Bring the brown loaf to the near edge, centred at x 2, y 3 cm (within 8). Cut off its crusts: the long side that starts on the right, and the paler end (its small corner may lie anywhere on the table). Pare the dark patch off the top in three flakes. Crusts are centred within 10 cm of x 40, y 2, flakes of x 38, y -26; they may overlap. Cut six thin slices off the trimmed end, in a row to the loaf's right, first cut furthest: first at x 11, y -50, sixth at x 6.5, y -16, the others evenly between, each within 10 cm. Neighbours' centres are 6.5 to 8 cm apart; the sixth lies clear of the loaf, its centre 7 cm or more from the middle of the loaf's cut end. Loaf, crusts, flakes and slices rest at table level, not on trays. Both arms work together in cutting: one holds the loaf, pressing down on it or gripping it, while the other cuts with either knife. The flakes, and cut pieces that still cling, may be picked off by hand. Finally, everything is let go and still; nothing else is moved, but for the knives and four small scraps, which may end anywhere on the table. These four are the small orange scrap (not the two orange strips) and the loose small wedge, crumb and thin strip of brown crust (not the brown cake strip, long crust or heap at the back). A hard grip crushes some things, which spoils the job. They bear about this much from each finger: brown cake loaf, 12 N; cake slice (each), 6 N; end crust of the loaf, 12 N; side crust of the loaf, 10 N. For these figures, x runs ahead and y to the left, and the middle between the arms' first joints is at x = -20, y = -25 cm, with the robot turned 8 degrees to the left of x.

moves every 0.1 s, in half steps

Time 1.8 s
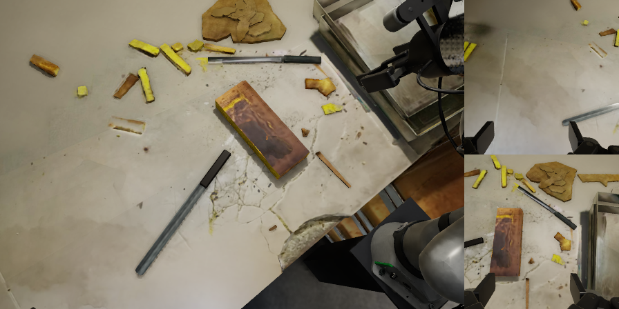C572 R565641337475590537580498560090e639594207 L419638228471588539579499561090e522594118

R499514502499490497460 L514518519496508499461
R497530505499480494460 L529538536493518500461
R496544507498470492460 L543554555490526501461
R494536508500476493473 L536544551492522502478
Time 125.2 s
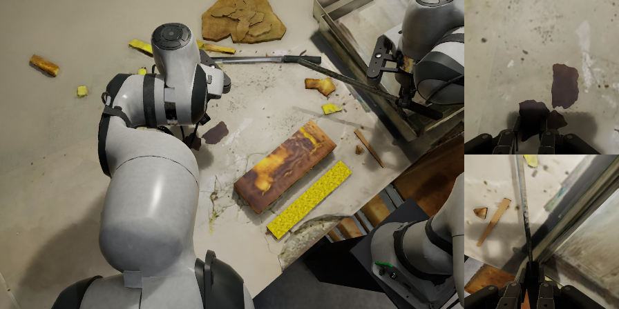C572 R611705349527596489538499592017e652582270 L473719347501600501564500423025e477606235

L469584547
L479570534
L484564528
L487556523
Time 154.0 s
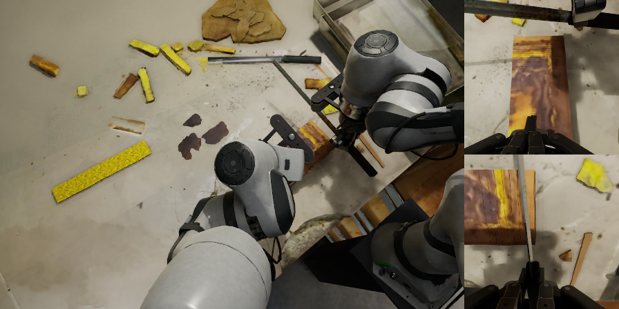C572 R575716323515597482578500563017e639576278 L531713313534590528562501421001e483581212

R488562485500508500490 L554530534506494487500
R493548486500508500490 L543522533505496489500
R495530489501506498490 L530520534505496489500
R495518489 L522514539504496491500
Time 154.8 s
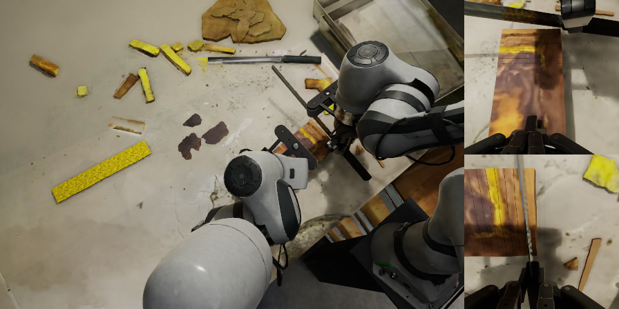C572 R574722323515597482579499561017e630574281 L535723311535589529563501422001e482586219

R497506491 L517502543506500492500
R497504493 L519502544506500492500
L519504544506500492500
L519504544506500492500
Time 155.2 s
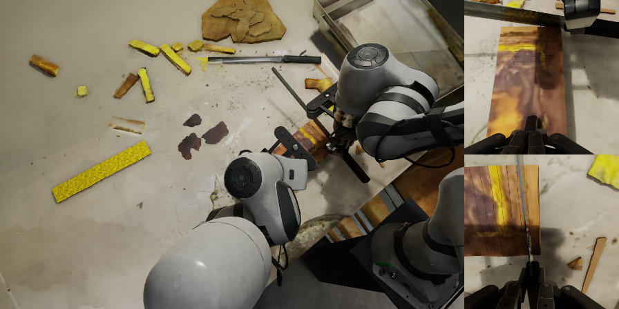C572 R574723321515597481579500561017e630574282 L535724311535589530563501422001e482587220

L517504543506500492500
L517502543504500491500
L517502543504500491500
L517502543504500491500
L517502543504500491500
L515502542504500491500
L515502542504498491500
L515502542504498491500
R501502503495500497490 L515502542504498491500
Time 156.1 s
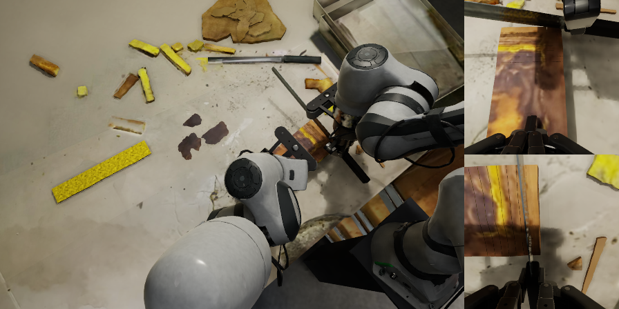C572 R574723321515597481580500560017e629574282 L535724312535589530563501422001e482587220

R501508503490500493490 L517502540503498492500
R503514507493498493490 L517502540503500492500
R504516515496496492490 L517500540503500492500
R504512515499494494490 L517502540503500492500
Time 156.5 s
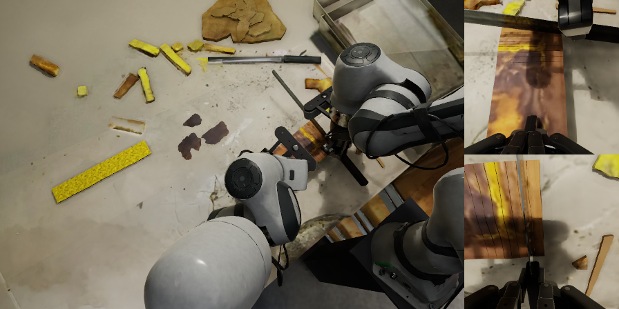C572 R573724320516596477581501558017e626574284 L535724312535589530563502422001e482587220

R503508517501494498490 L517502540503500492500
R501502517502494501490 L515502539503498492500
R498500518503494502490 L513502535503498492500
R496498517502494504490 L514502533503500492500
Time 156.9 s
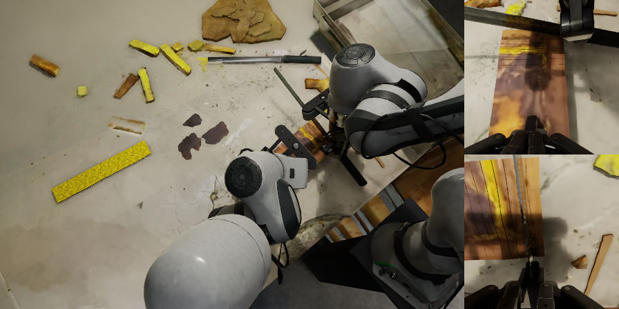C572 R573725320519595476581499559017e623573285 L535724313535588531563501422001e481588221

R495498518502494504490 L512502532503500492500
R493498517502494504490 L512502532503500492500
R492498516502494504490 L512500532503498492500
R492496516502494504490 L512500532503498492500
R491496513502494504490 L512500532503498492500
R489496512502494504490 L513500531503498492500
R489496512502494504490 L513500531503498492500
R488498511502494504490e506504506 L512500532503498492500
R488498511502496504490e507504507 L513500531503498492500
R486498510502496504490 L513500531503498492500
R484498509502496504490 L512500529503498492500
R484498509502496504490 L512500529502500494500
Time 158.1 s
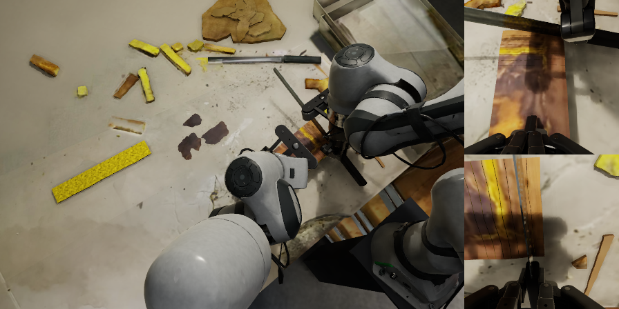C572 R573725320519595476581499559017e623573285 L535724313536588531563502422001e481588221

R483500508502496504490 L512500529502500494500
R483500508502496504490 L512500529502500494500
R482500505502496504490 L512500529500500493500
R482500505502496504490 L512500529500500493500
R481500504502496504490 L512500529500500493500
R481500504502496504490 L512500529500500493500
R479502503 L512500529500500493500
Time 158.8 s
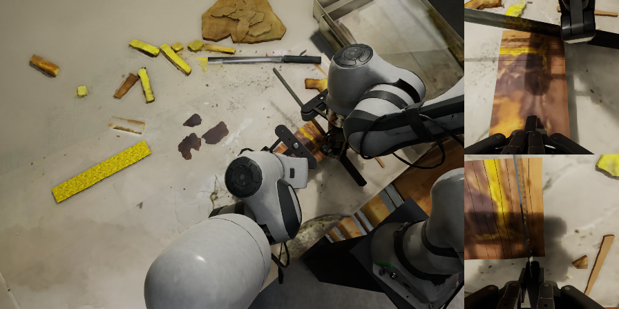C572 R573725320519595476580499559017e623573285 L535724313536588531563502422001e481588221

R479502503 L512500529500500493500
R477502502e511508512 L512500529502500494500
R477500502502498504490e513508513 L512500529502500494500
R476500500503498507490 L512500529502500494500
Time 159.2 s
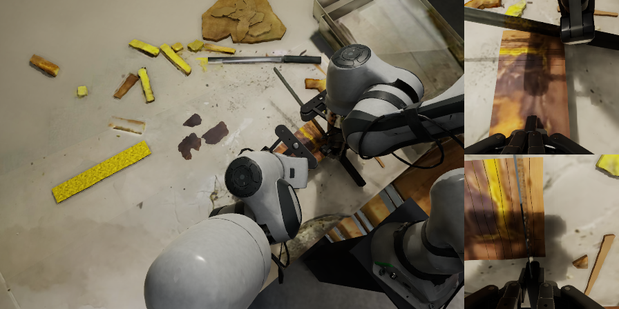C572 R573725320520595476581498559017e622573286 L535724313536588531563502422001e481588221

R476500500503496507490 L512500529502500494500
R477500502503496507490 L512500529502500494500
R477500502503496507490 L512500529502500494500
R477500502503496507490 L512500529502500494500
R477500502503496507490 L512500529502500494500
R477500502503496507490 L512500529502500494500
R500500500500500500490 L512500529502500494500
L512500529502500494500
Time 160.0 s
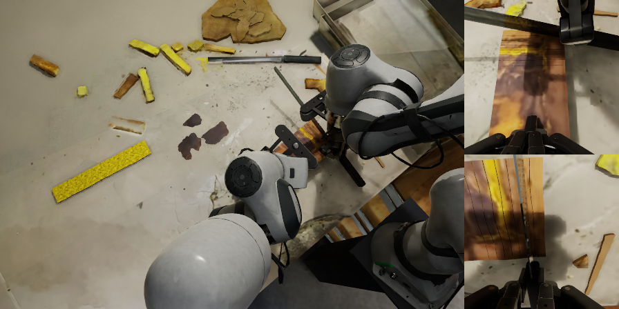C572 R573725320520595476581498558017e622573286 L535724313536588531563502422001e481588221

R500498500 L512500529502500494500
R501496498 L512500529502500494500
R501494498 L512500529502500494500
R501492498 L512500529502500494500
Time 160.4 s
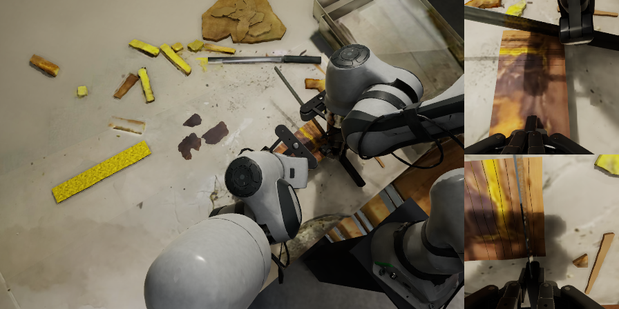C572 R573725320521595476581497558017e622573286 L535724313536588531563502422001e481588221

R501494498 L512500529502500494500
R503494499 L512500529502500494500
R503494499e512502496 L512500529502500494500
R503494499e512502496 L512500529502500494500
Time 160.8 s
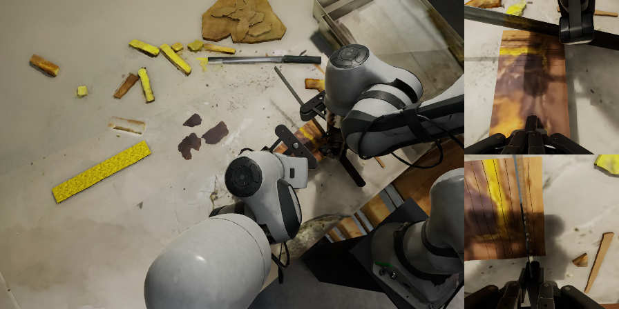C572 R573725320521595476581497558017e622573286 L535724313536588531563502423001e481588221

R503496499 L512500529500500493500
L512500529500500493500
R502498497 L512500529500500493500
R502500497 L512500529500500493500
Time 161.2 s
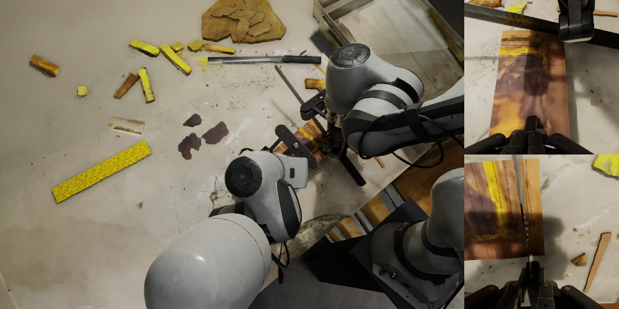C572 R573724320521595477581496558017e622573285 L535724313536588531563502423001e481588221

R501500496 L512500529502500494500
R501500496 L512500529502500494500
L512500529502500494500
L512500529502500494500
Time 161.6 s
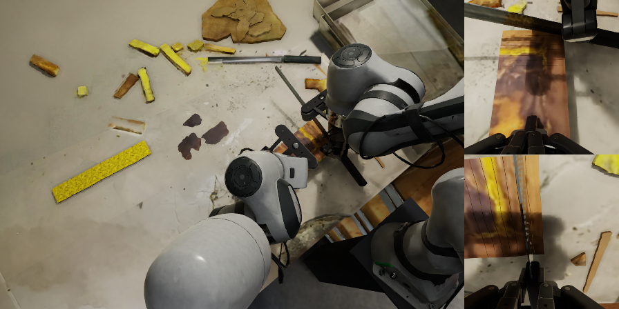C572 R573724320521595476581497559017e623573285 L535724313536588531563502423001e481588221

R497498498 L512500529502500494500
R496498499 L512500529502500494500
L512500529502500494500
L512500529500500493500
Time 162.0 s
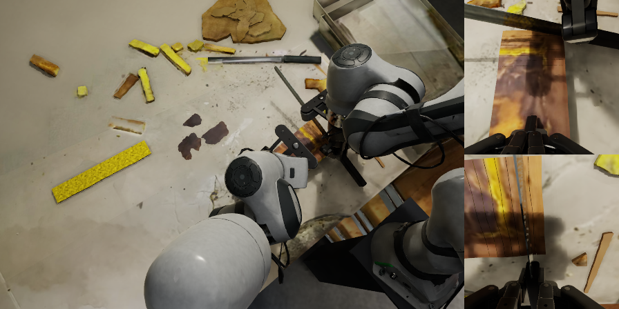C572 R573724319520595476581498559017e623573285 L535724313536588531563502423001e481588221

L512500529500500493500
L512500529500500493500
L512500529502500494500
L512500529502500494500
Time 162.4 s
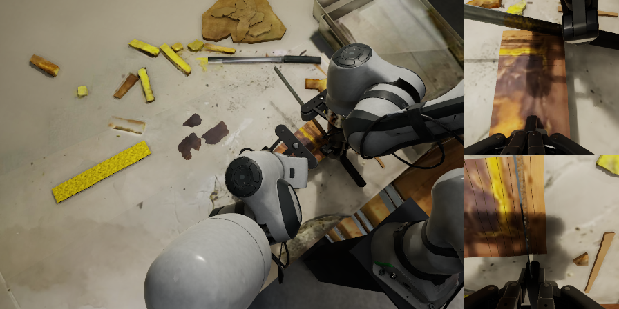C572 R573724319520595476581498559017e624573285 L535724313536588531563502423001e481588221

L512500529502500494500
L512500529502500494500
R517490504 L512500529502500494500
R532482507502498501490 L512500529502500494500
R543472507502498504490 L512500529502500494500
R545468504502498508490 L512500529502500494500
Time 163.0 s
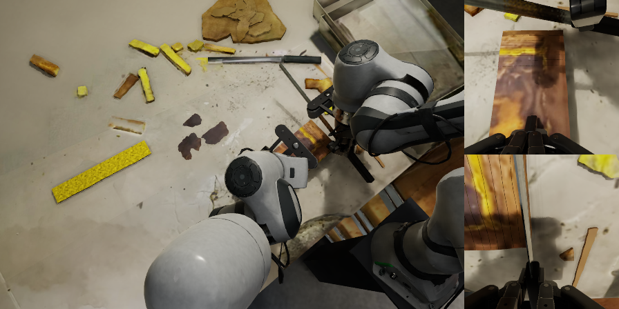C572 R577722321522595478580495560017e627573283 L535724313536588531563502423001e481588221

R528478495499500509490 L512500529502500494500
R509488487496500509490 L512500529502500494500
R494508484497498505490 L512500529502500494500
R490524486 L512500529500500493500
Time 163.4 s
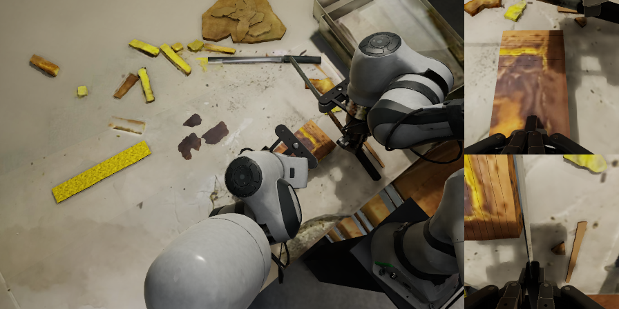C572 R581719322518596477581499559017e637576278 L535724313536588531563502423001e481588221

R492536487497496498490 L512500529502500494500
R491546492496496495490 L510500528502500494500
R497550498497496493490 L510500528502500494500
R502550504499496490490 L510500528502500494500
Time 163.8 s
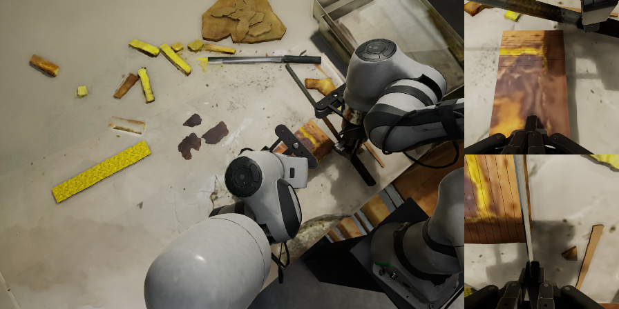C572 R579723320515595474581503559017e636577283 L535724313536588531563502423001e481588221

R504546512501496488490 L510500528502500494500
R507542519502498487490 L510500528502500494500
R505538525503498488490 L510500528502500494500
R502534530505500489490e428498539 L510500528502500494500
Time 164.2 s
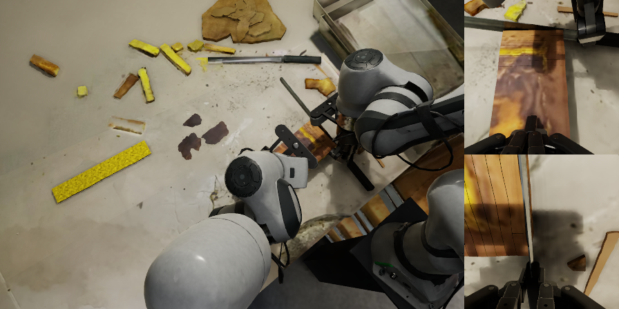C572 R579732318518594471579503561017e628577291 L535724313536588531563502423001e481588221

R502522530507500493490e444496523 L510500528502500494500
R502510530509502494490 L510500528502500494500
R500484532511502495490 L510500528502500494500
R499462533511502495490 L510500528502500494500
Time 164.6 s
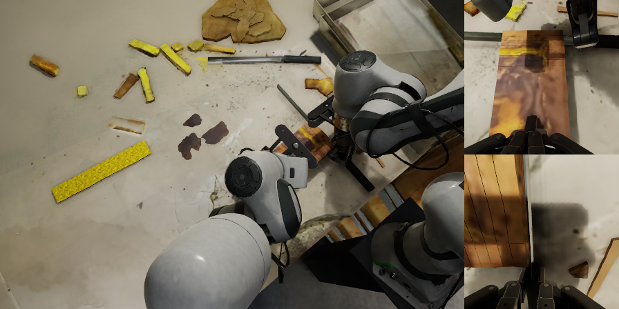C572 R579733318519593470579503561017e626577294 L535724313536588531563502423001e481588221

R499444533511502495490 L510500528502500494500
R504434529509502494490 L510500528500500493500
R508436524509502494490 L510500528500500493500
R506442516506502494490 L510500528500500493500
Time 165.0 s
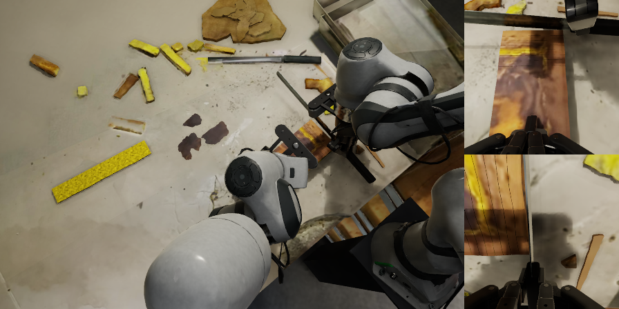C572 R578724323519595475579500561017e629575286 L535724313536588531563502423001e481588221

R492456509512502503490 L510500528502500494500
R473466501517502514490 L510500528502500494500
R468486490514502514490 L510500528502500494500
R472504484508504513490 L510500528502500494500
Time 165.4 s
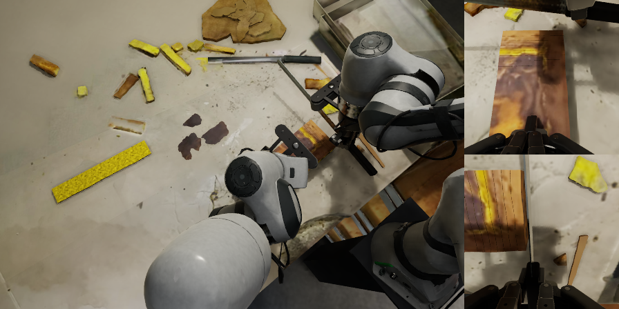C572 R576719325517597482579498562017e632574279 L535724313536588531563502423001e481588221

R478516478503504509490 L510500528502500494500
R482522481 L510500528502500494500
R487526484 L510500528502500494500
R488528485 L510500528502500494500
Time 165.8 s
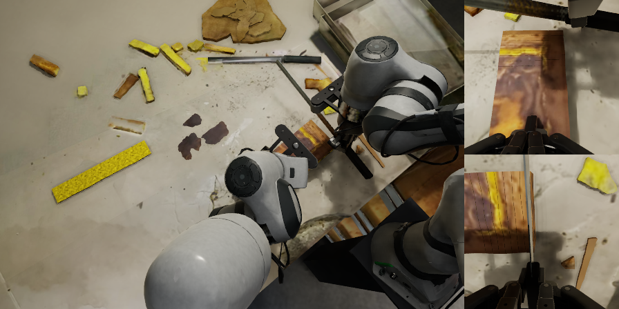C572 R575720324512598482579501561017e634575279 L536724313536588531563502423001e481588221

R491524489 L510500528502500494500
R494520491 L510500528502500494500
R496516495503502495490 L510500528502500494500
R498514496503502495490 L510500528502500494500
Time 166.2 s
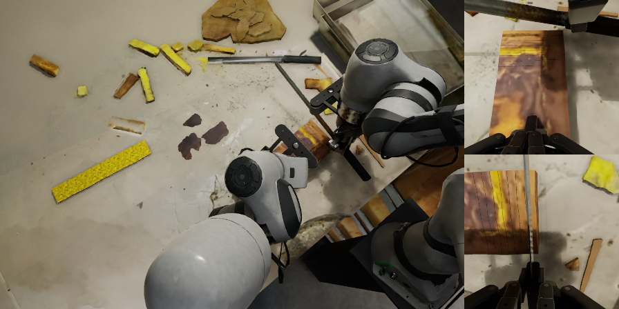C572 R574721323511598482579502561017e634575280 L536724313536588531563502423001e481588221

R498514496503502495490 L510500528502500494500
R498514496503502495490 L511500527502500494500
R501514496503500492490 L510500528502500494500
R504512501503500492490 L510500528502500494500
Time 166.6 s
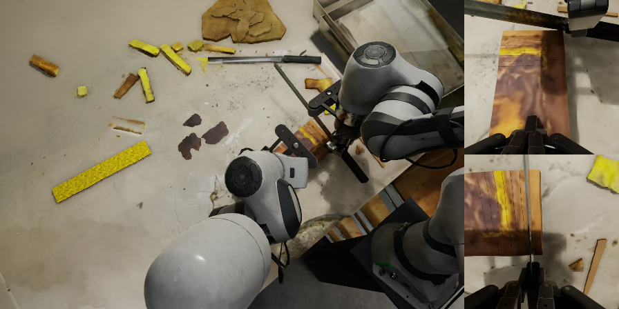C572 R573722322511598482580502560017e633574280 L536724313536588531563502423001e481588221

R507508504502500494490e479494505 L511500527502500494500
R508504506e488498504 L511502527500500493500
R504500505 L510500528502500494500
R501496506 L510500528502500494500
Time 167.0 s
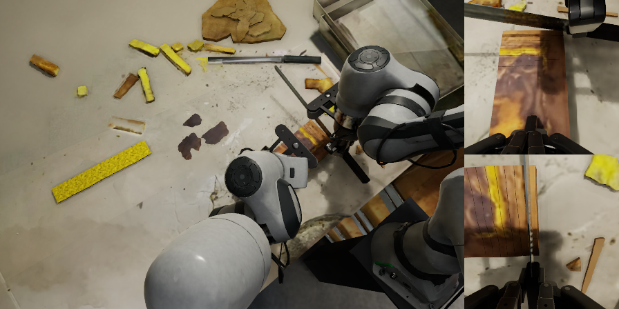C572 R574723322514597483580499560017e629573281 L536724313536588531563502423001e481588221

R498496503 L510500528502500494500
R497496505 L510500528502500494500
R495500504497496501490 L510500528502500494500
R493508503494492498490 L510500528502500494500
R492514502494492498490 L510500528502500494500
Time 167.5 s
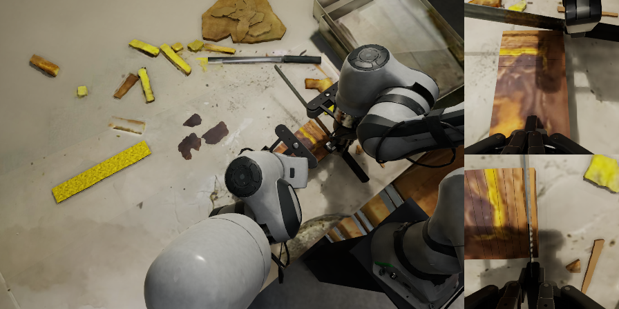C572 R573724322514597482580499561017e629574282 L536724313536588531563502423001e481588221

R493518503496492499490 L510500528502500494500
R495516504 L511500527502500494500
R498514503 L510500528502500494500
R493510503 L510502528502500494500
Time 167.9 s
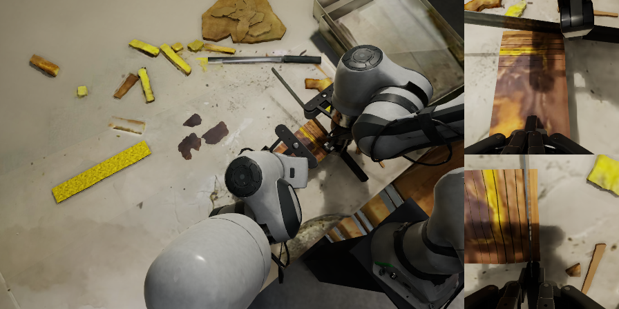C572 R573725323516597482579499562017e626574284 L536724313536588531563502423001e481588221

R489504502 L511502527500500493500
R486500500 L511502527500500493500
R484496499 L511502527500500493500
R481494497 L511502527500500493500
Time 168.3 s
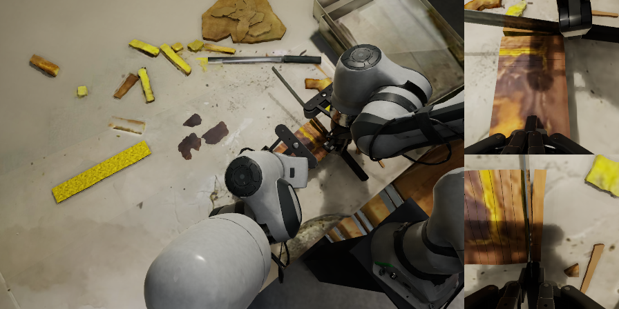C572 R574725324517597482578498562017e625573285 L536724313536588531563502423001e481588221

R481498497 L511502527502500494500
R482500495 L511502527502500494500
R483504493e488500507 L511502527502500494500
R481508492e487500508 L511502527500500493500
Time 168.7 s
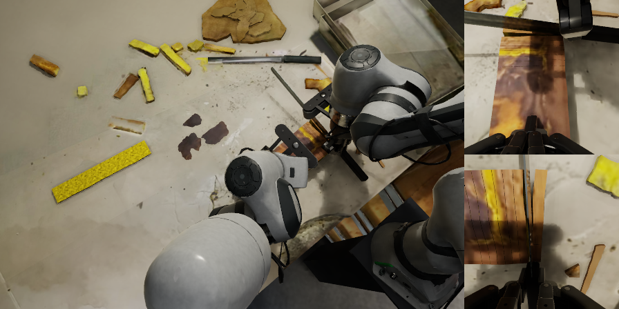C572 R573725323517597482578498562017e625573285 L536724313536588531563502423001e481588221

R482510491 L511502527500500493500
R484510492 L511502527502500494500
R486510493 L511502527502500494500
R487512494 L511502527502500494500
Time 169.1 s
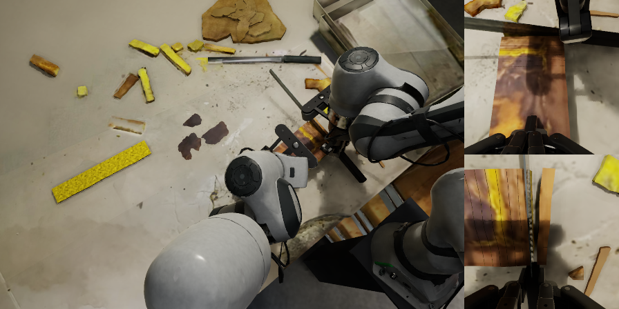C572 R572727323516597481578499563017e624574286 L536724313536588531563502423001e481588221

R487512491 L511500527502500494500
R487512491 L511500527502500494500
R486512488 L511500527502500494500
R485512487 L511500527502500494500
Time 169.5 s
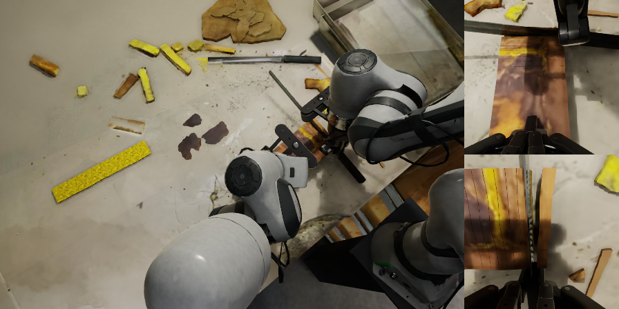C572 R572728323517597482578499563017e623574287 L536724313536588531563502423001e481588221

R486514486 L511500527502500494500
R484514484 L511500527502500494500
R483514482e489502512 L511500527502500494500
R483514482e492504512 L511500527502500494500
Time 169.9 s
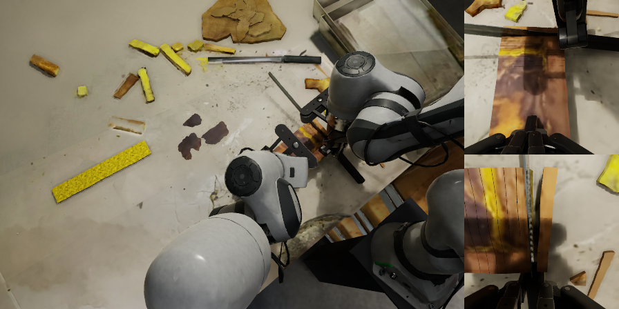C572 R572730323517597482578498563017e621574288 L536724313536588531563502423001e481588221

R483514482 L511500527502500494500
R483514479 L511500527502500494500
R481514478 L511500527502500494500
R482514476 L511500527502500494500
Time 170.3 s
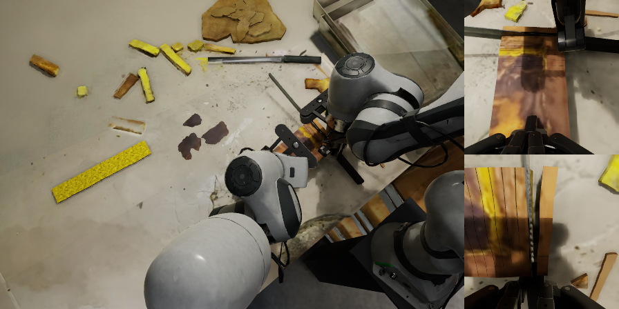C572 R572731323516597482578499562017e620574289 L536724313536588531563502423001e481588221

R481514475 L511500527502500494500
R482514473 L511500527502500494500
R483514474 L511500527502500494500
R483512474 L511500527502500494500
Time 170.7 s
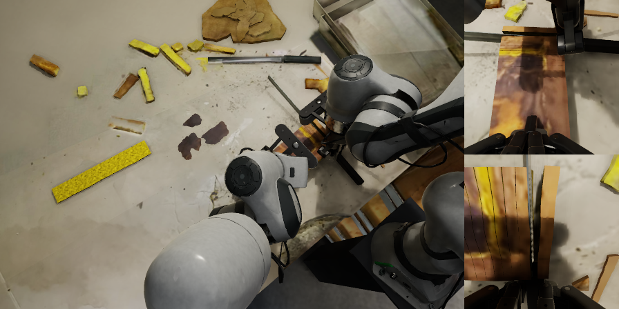C572 R572732322517597482578498563017e619574290 L536724314536588531563502423001e481588221

R483510474 L511500527502500494500
R483510474 L511500527502500494500
R483512474 L511500527502500494500
R500500500500500500490 L511500527502500494500
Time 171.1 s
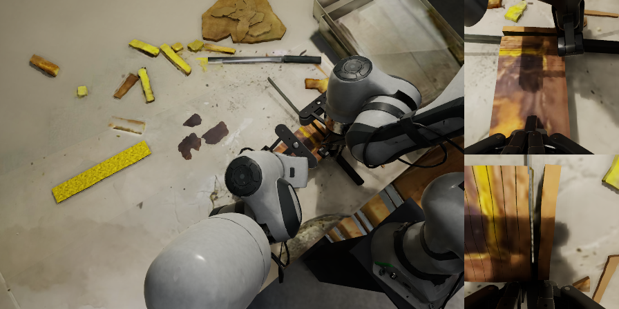C572 R572733322517597482578498563017e619574291 L536724314536588531563502423001e481588221

R500500500 L511502527502500494500
L511500527502500494500
L511502527502500494500
L511500527502500494500
L511502527502500494500
L511502527502500494500
L511502527502500494500
L511500527502500494500
L511500527502500494500
L511500527502500494500
L511502527502500494500
R504496493491500506490 L511502527502500494500
R509494489483498510490 L511502527502500494500
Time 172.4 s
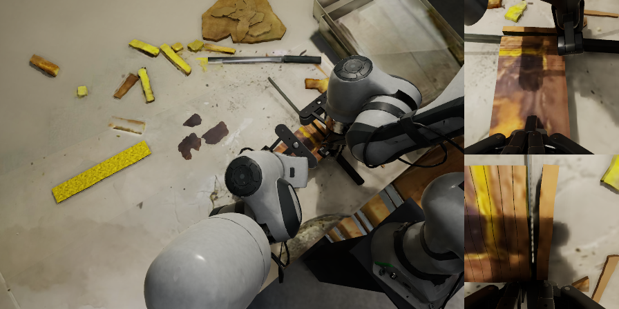C572 R573733323517597482578498563017e619575291 L536724314536588531563502423001e481588221

R509496489483498510490 L511502527502500494500
R508496481477500516490 L511500527502500494500
R502494475471502522490 L511500527502500494500
R496494473471502522490 L511500527502500494500
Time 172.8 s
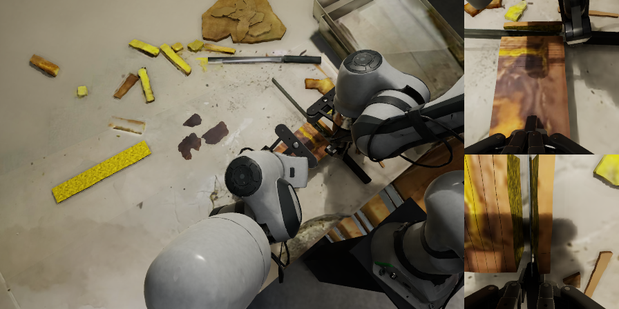C572 R576732323516596479577502564017e622575290 L536724314536588531563502423001e481588221

R490494479468504529490 L509500526502500494500
R485494483465504537490 L509500526502500494500
R486496486462504542490e640574529 L509500526502500494500
R485496487460504548490 L509500526502500494500
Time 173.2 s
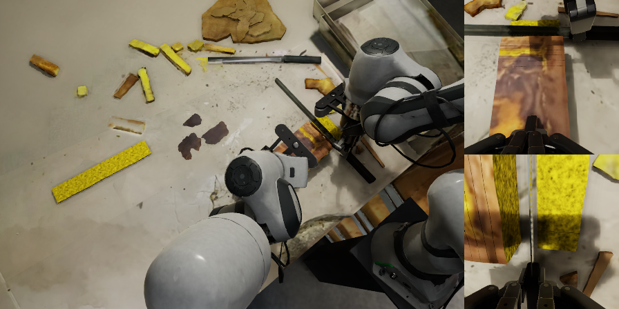C572 R579732323506594467575518564017e633579292 L536724314536588531563502423001e481588221

R478498486468504541490 L509500526502500494500
R471498483474504531490 L509500526502500494500
R468496479483504522490 L509500526502500494500
R473496479486502514490 L509500526502500494500
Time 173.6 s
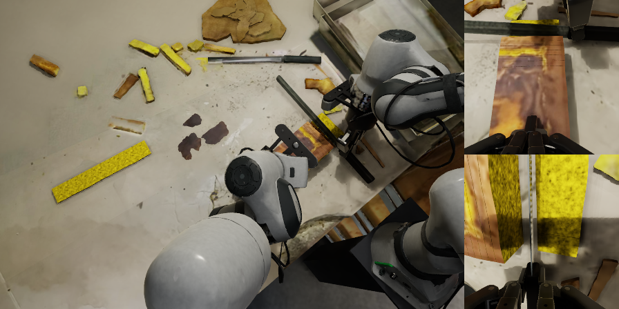C572 R578732323495592460574531560017e644586294 L536724314536588531563502423001e481588221

R482496481489500509490 L509500526502500494500
R485496483489500509490 L509500526502500494500
R486496486492500509490 L509500526502500494500
R487498491493502507490 L509500526502500494500
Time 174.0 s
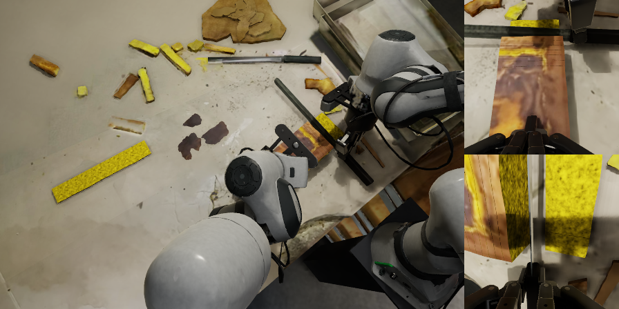C572 R577731322493590457573534560017e646587294 L536724314536588531563502423001e481588221

R492500494497502505490 L509500526502500494500
L509500526502500494500
L509500526502500494500
L509500526502500494500
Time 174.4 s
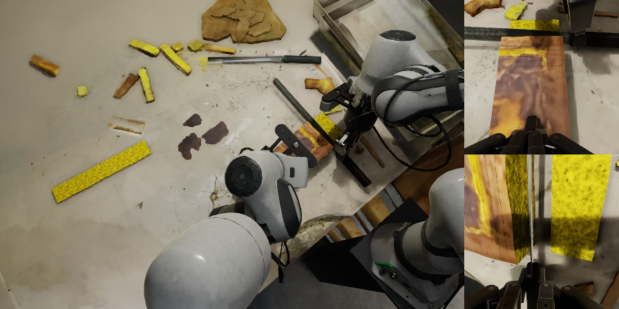C572 R576731321490589455572538558017e647588295 L536724314536588531563502423001e481588221

R503500502 L509500526502500494500
R505500503 L509500526502500494500
R504502501511500488490 L508484524502500494500
R502502497518500476490 L506466523502500494500
R503504495528500466490 L497464515502500494500
R508508491536498454490 L488464507500500493500
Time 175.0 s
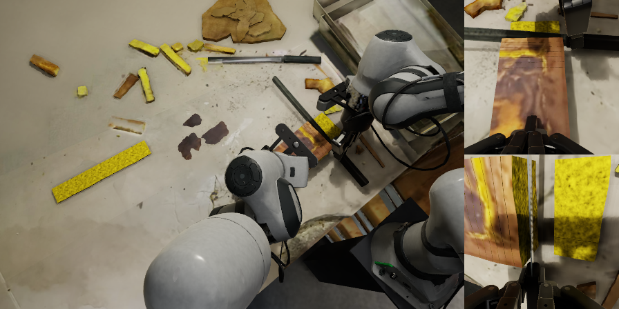C572 R574730321493591459575532558017e644586294 L536724314536588531563501423001e481588221

R513512487539496449490 L478466497500500493500
R516512487541494446490 L467470488
R507512478533492457490 L463472483
R497510472526492469490 L463472480
